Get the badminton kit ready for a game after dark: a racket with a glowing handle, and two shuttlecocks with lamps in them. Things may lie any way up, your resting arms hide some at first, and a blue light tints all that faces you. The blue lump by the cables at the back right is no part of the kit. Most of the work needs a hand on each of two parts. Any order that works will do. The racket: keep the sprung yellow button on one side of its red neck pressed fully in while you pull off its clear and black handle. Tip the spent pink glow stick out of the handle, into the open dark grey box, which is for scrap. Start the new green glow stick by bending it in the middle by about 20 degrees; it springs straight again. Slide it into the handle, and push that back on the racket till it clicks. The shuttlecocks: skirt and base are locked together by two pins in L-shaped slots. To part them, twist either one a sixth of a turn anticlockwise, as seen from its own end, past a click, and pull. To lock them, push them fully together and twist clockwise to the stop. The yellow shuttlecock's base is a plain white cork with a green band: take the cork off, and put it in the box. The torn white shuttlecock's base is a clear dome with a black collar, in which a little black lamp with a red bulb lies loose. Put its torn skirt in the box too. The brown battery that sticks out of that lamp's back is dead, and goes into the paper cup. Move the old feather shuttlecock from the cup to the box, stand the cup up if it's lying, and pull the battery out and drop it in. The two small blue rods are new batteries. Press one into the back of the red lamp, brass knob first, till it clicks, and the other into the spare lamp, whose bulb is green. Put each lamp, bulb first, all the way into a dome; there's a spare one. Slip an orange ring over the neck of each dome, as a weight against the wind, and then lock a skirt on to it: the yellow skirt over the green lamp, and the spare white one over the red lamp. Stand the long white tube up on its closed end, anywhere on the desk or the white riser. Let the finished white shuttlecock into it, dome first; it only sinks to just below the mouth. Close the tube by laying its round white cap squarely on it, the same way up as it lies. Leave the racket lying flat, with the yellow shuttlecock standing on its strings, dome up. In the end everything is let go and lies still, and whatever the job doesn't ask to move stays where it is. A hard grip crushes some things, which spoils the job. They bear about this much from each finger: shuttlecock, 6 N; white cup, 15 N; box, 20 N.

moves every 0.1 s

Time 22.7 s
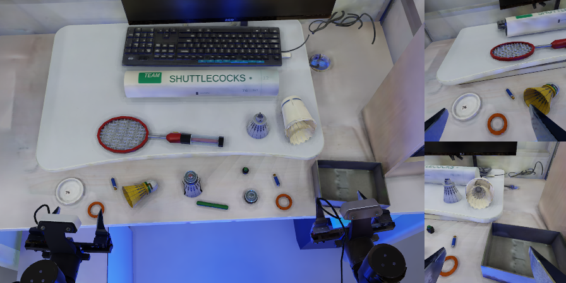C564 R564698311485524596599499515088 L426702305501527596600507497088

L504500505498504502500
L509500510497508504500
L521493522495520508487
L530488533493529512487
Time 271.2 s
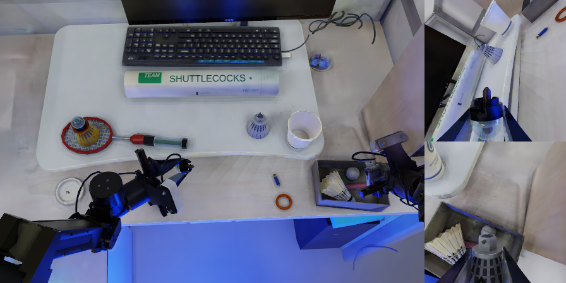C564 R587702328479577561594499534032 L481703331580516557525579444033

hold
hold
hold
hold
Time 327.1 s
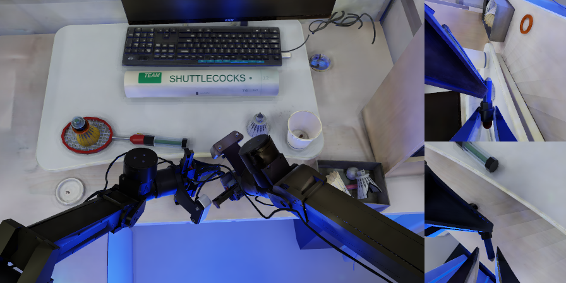C564 R503699322452579536576517563018 L500700328589531534479593471015

R501501499
R501501499
R501501499
R501501500500497500500
R501501500500495500500
R501501500500493500500
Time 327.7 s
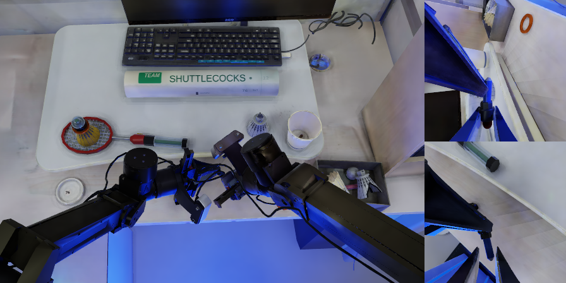C564 R504699322450579535574518565018 L500700328589531534479593471015

R500500500500491499500
R500500500500490499500
R500500499500490500500
R500501499500491500500
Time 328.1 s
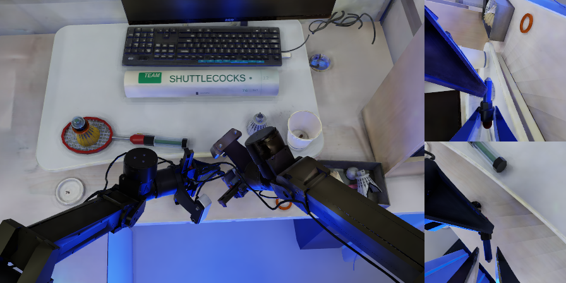C564 R504699323446579529566518573018 L500701328589531534479593471015

R499500499500492500500
R499500498500495499500
R500500498500497499500
R501501498
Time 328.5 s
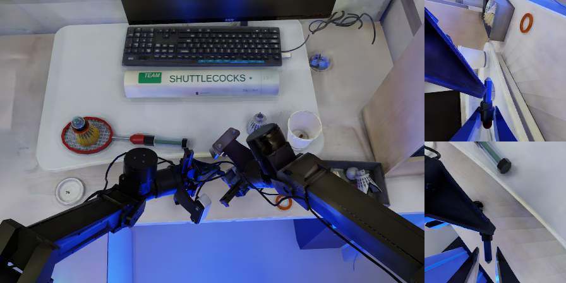C564 R503699323445579527563518576018 L500701328589531534479593471015

R501501498
R500501498
R500501498
R500501498
R501501498
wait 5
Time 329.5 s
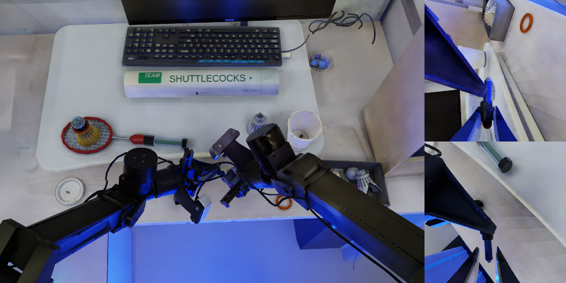C564 R503699322445579527562518576018 L500701328589531534479593471015

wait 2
R501500499
R502500498
R502500498
hold
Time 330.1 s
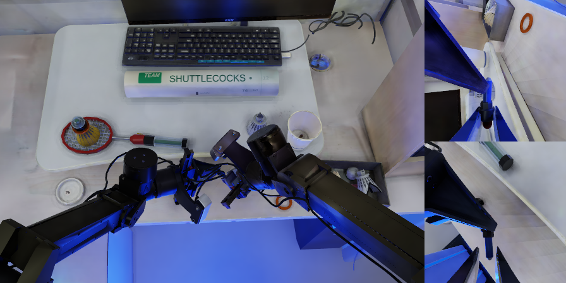C564 R504700322445579526562518576018 L500701328589531534479593471015

R501499500500500500482
R500499500500500500482
R500499500501500500494
R500499500501500500494
R501499501501500500494
hold
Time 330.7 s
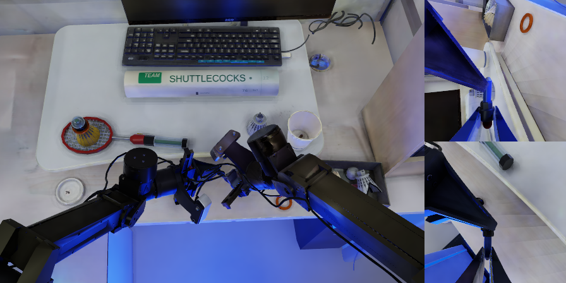C564 R504700322445579526562518577007 L500701328589531534479593471015

hold
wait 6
R500499501500501500514
R500499501500501500508
R500499501500501500505
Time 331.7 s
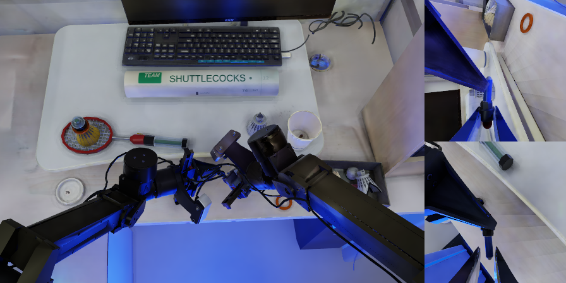C564 R504700322445579526562517577016 L500700328589531534479593471015

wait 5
R500502500
R499504499
R500504499
R501504499
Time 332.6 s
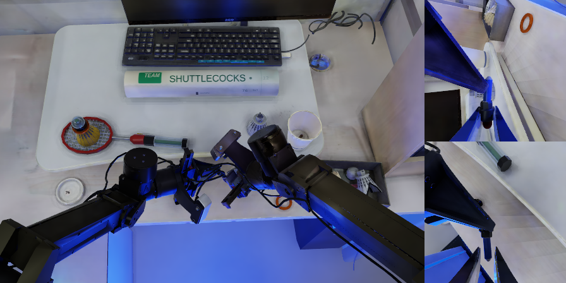C564 R504700322445579527562517576015 L500700328589531534479593471015

R500503499
R500502499
R501503499499500500485
R501503499499500500485
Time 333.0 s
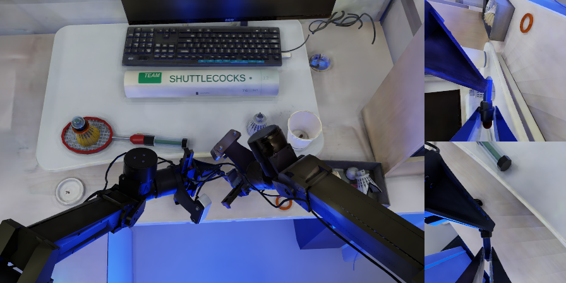C564 R504700322445579527563517576007 L500700328589531534479593471015

R500502498499499500494
R500503498499499500494
R500503498499499500494
R499502498
R499502498
R499503498
R500503498
R500502498
R499502498
R499503498
R499502498
R499502498
R500503498
R500503498
R499503498
R499502498
R500502498
R500503498
R499503498
R499502498
R500502498 L500502500
R500503498 L500503499
R499503498 L501502498
R499502498 L502502498
R500502498 L503502497
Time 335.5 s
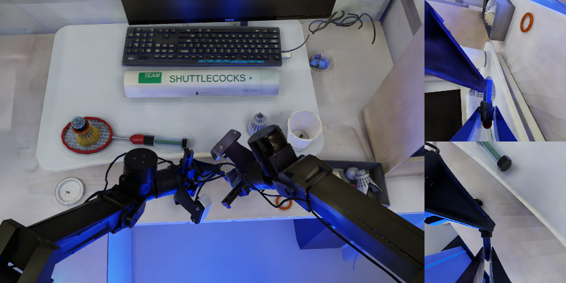C564 R504700322445579527563517576007 L500700328589531535479593471015

R500503498 L503502496
R499503498 L503502496
R499502498 L502502497
R499502499 L502502497
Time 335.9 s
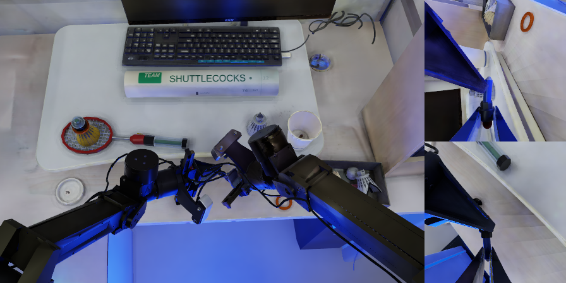C564 R504700322445579527563517576007 L500701328588531535479594472015

R499502499 L502502496
R499502498 L502502496
R499502498 L502502497
R500502499 L502502497
R500502499 L502502496
R499502498 L502502496
R499502498 L502502497
R499502499 L502502497
R500502499 L502502496
R500502499 L502502496
R499502498 L502502497
R499502498 L502502497
R499502499 L502502496
R499502499 L501502497
R499502499 L500502498
R499502499500499500514 L500502498
R500502499500499500510 L500502498
R500502499500500500507 L501502498
R500503498 L501502498
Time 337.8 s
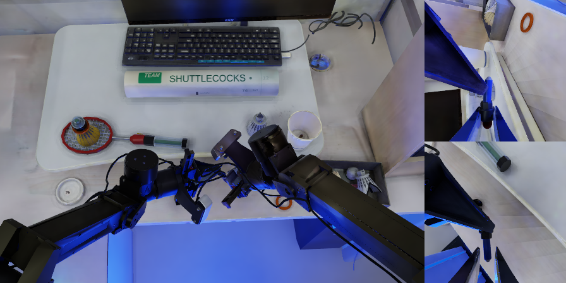C564 R504700322445579527563517576017 L500701328589531535479594471015

R500503499 L501502498
R500502499 L501501498
R500502499 L501501498
R500502499 L501502498
R501503498 L501502498
R502504497 L500501498
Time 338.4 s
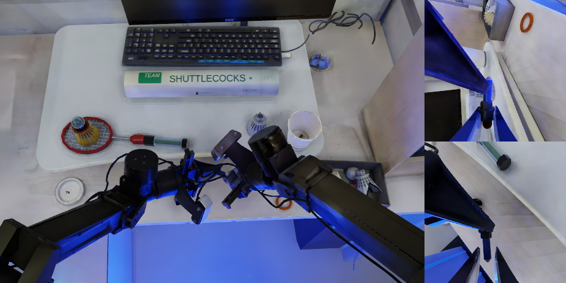C564 R504701322445579527563517576017 L500701328589531535479594471015

R502504496 L501501498
R502503497 L501502498
R501502498 L500502498
L501501498
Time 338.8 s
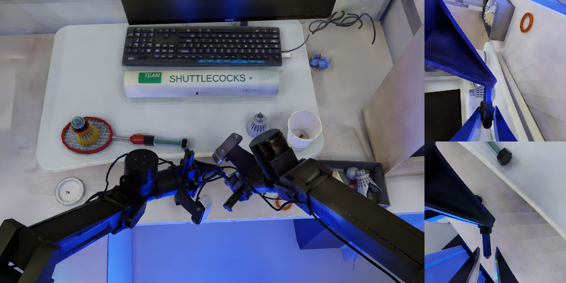C564 R505702321445579527563517576017 L500701328589531535479593471015

L501501498
L501501498
L501501499
L501501498
L501501498
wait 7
R500500500499500500484
R500500500499500500484
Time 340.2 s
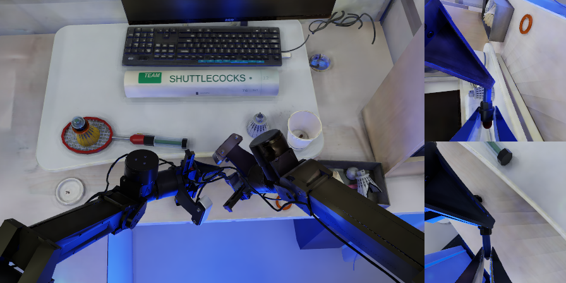C564 R505702321445579527562517576008 L500701327589531534479593471015

R500500500500500500494
R500500500500500500494
R500500500500500500494
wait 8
R500499500498500498494
R500499500497499497494
R501499500496499496494
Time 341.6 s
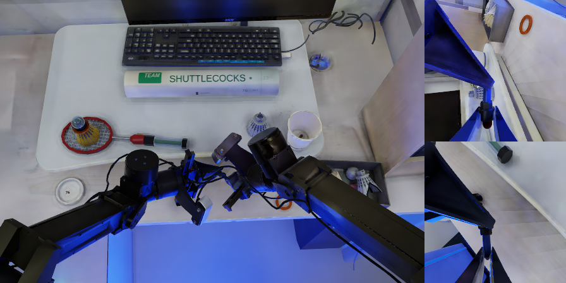C564 R505701321447581525563518576008 L500701327589531534479593471015

R501499500496499496494
R501499500496499495494
R501499500497500495494
R500499500498500497494
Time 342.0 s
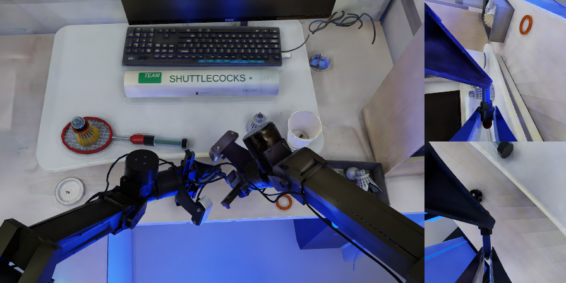C564 R505701321451585521563518576008 L500701327589531534479593471015

hold
hold
hold
hold
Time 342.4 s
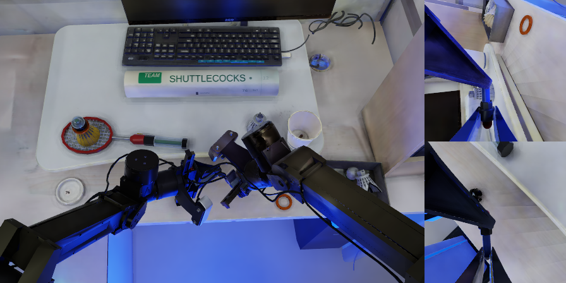C564 R505701321452585521563518575008 L500701327589531534479593471015

hold
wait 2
R499500501 L500500500
R498500502 L501500499
R497500502 L502500498
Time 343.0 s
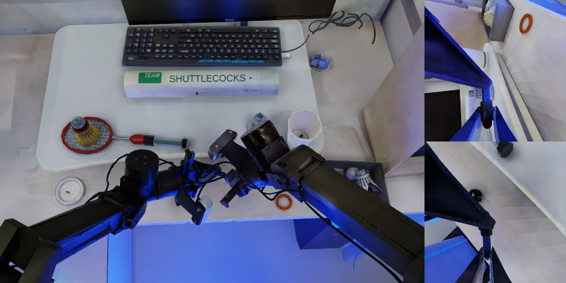C564 R505701321452585520563518575008 L500701327589531535479593471015

R497500502 L503500497
R497499502 L504500496
R496498503 L505499495
R495498503 L506498494
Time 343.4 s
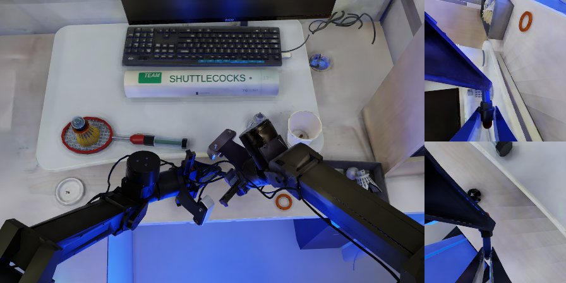C564 R505702322453586520564517575008 L500702328587532537479593471015

R495498503 L506498493500503499490
R494497503 L506498493500503498490
R494497502 L506497493500504498490
R495497502 L506497492500504498490
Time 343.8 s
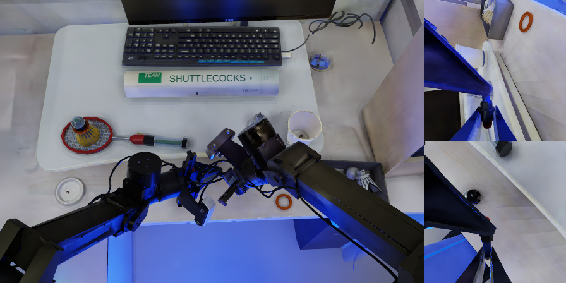C564 R504702322454586520564517575008 L501702327587531537479593471015

R496497502 L504498494500503499490
R496497502 L504497494500503499490
R497497500 L503498495500503499490
R499497499 L501498497500503499490
R500497498 L500498498500503499490
R502498497 L498498499500503499490
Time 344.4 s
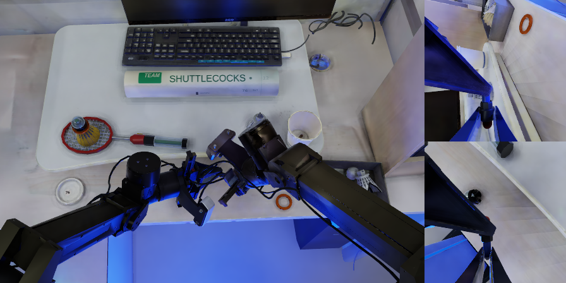C564 R504701321453586520563517575007 L501701327588531535479593471015

R502498498 L498499501
hold
hold
hold
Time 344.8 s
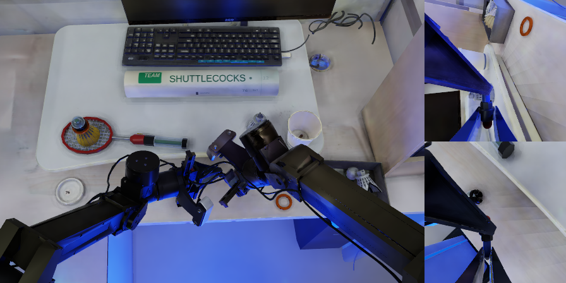C564 R504701321452585520563518576007 L501701327589530534479593471015

hold
hold
hold
hold
L500500501500500500514
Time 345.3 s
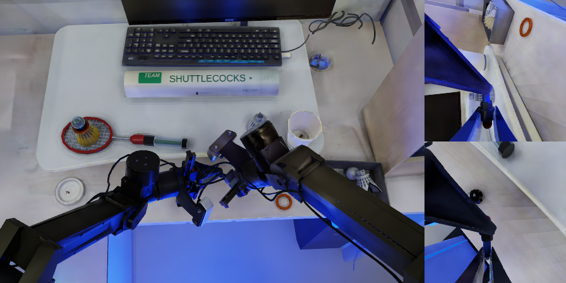C564 R505701321452585520563518576007 L501701327589530533479594471016

L500500500500500500514
L500500500500500500511
L501498499
L502497498
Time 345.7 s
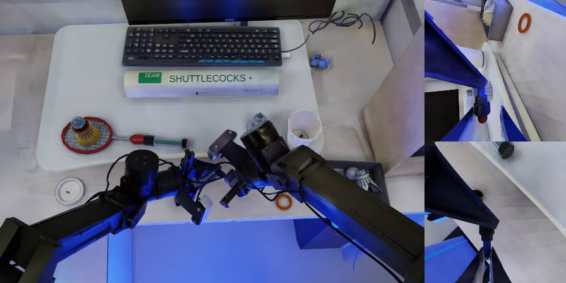C564 R505701321452585521563517576007 L500702328588531535479593470028

L502497498
L502497498
L502497498
L502497498
L496496498
L490494499
L478494500498499499500
L470495499495497498500
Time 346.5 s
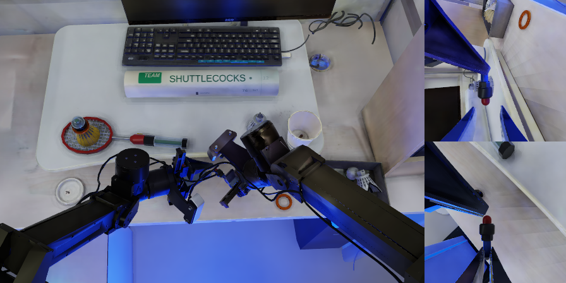C564 R505701321452585521563518576007 L494700328588531536480593469028

L473504494483487493510
L479513491471479488510
L482517492464472484514
L481515495463469483510
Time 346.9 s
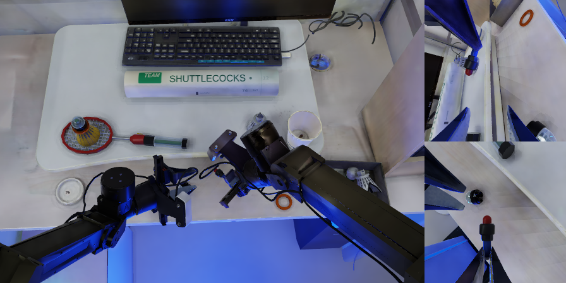C564 R505701321451585521563518576007 L486706323581534548505577437043

L481515495463468483511
L480516494462468483507
L480518493462468482500
L480520492461468483500
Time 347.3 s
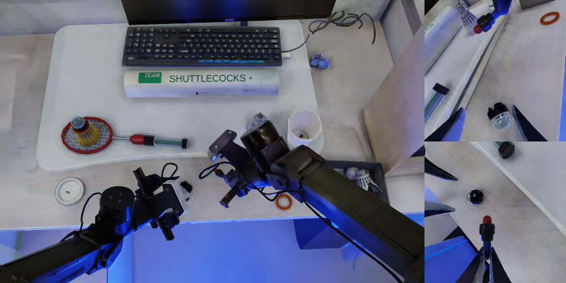C564 R505701321452585520563518576007 L480712320568542560542544421052

L482519493465471485500
L484517493470475487500
L488513494479482491500
L492508496486488494500
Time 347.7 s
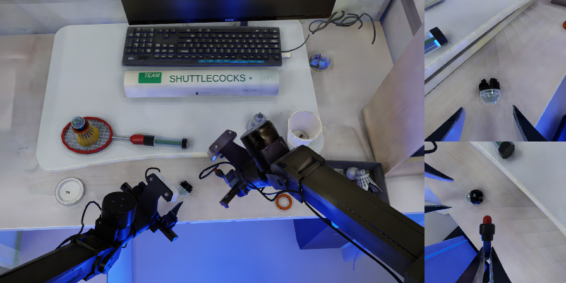C564 R505701321452585520563518576007 L474718317556555562572504431052

L496504498493494497500
L499502499497498498500
hold
hold
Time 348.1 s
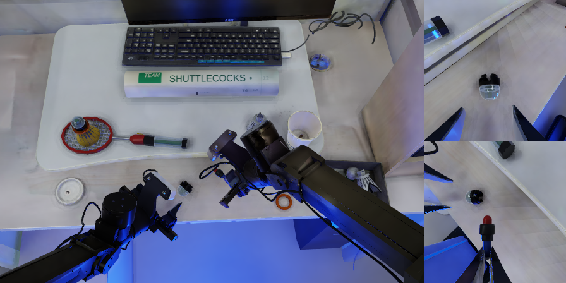C564 R505701321452585520563518576007 L473719317555556561574500433052

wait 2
L503502503
L506505506
L512510513500499500500
L517511519
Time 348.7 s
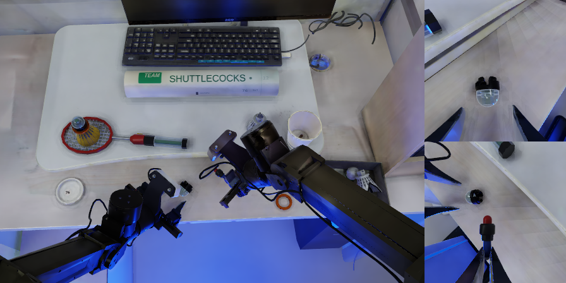C564 R505701321452585520563518576007 L476723319555558560574499433052

L515510517
L512506514
L508504511
L506503509
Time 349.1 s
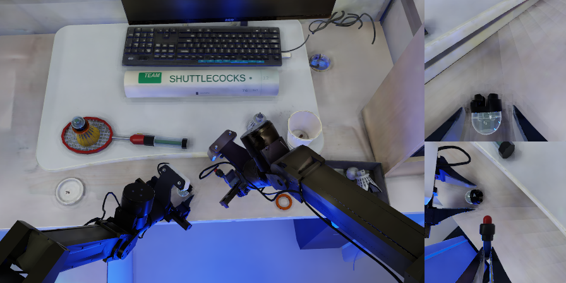C564 R505701321452585520563518576007 L480726324555557561575499433052

L503501505
L502498503
L501498502
L500498501
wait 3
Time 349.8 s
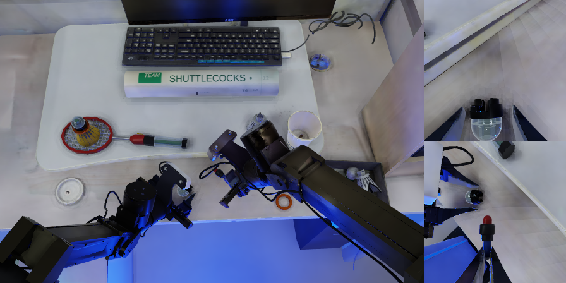C564 R505701321452585520563518576007 L481727325555557561575499433052

L500499501501499500460
L500499501501499500460
L500499501501500500463
L500500500500500500470
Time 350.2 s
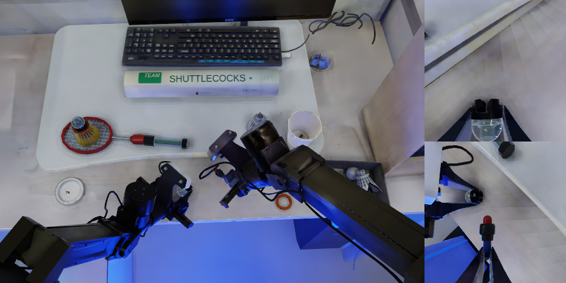C564 R505701321452585520563518576007 L481726325555557562575500434032

L500499500500500500470
L500499500500500500470
hold
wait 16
L500495500
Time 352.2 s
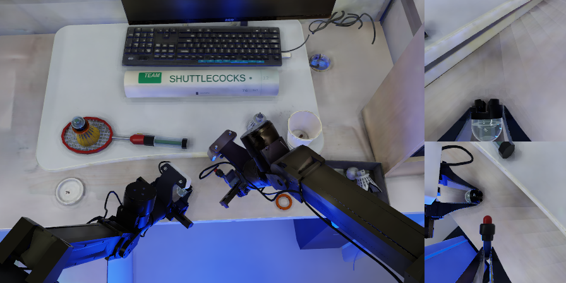C564 R505701321452585520563518576007 L481726325555557562575500434032

L501489500
R502499501503497498494 L507478501500502497490
R505497502505493496494 L512472500500504494490
R513492505512485490494 L533469499501512484490
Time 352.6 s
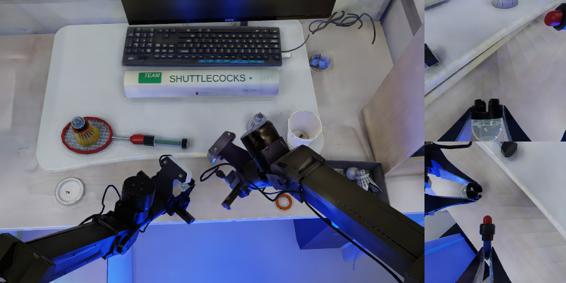C564 R506701321453586520558513580007 L484717326560552561573496432032

R518486508518478485494 L551470498500519476490
R524480511525470480494 L561466498501523471490
R528478512528464477494 L562462499502523469490
R530477513530461475494 L561461499503522468490
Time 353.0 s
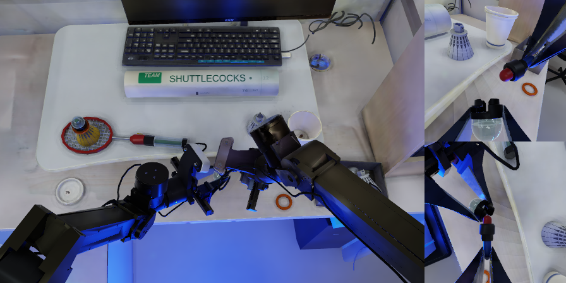C564 R515695325463588531523476594007 L506706328587525542547475415032

R530477513531461475494 L559461498503522468490
R529477513531461474494 L550464497503519472490
R529478514531460474494 L541468496502517477490
R528477515531460474494 L527478497501512484490
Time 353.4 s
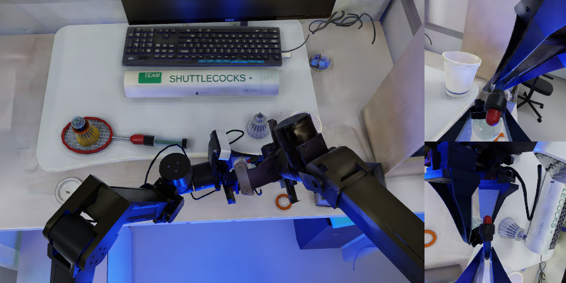C564 R526687329469583547466444576007 L525695329598493521518467407032

R528476514531460474494 L516486497501508489490
R526476513530462475494 L507494498500503495490
R523477513529462476494 L502497499
R513485509522471482494
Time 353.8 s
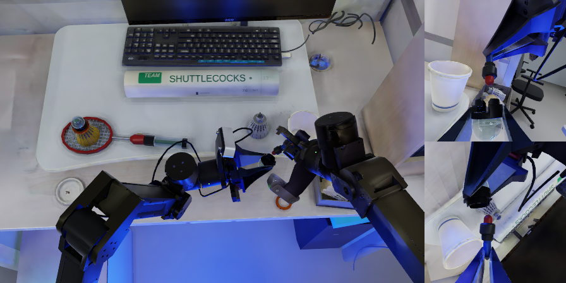C564 R535680334467574559428440534007 L528693328598487516511466406032

R505492505516479487494
R497500500509488493494
R494504499506494497494
R496502500503498499494
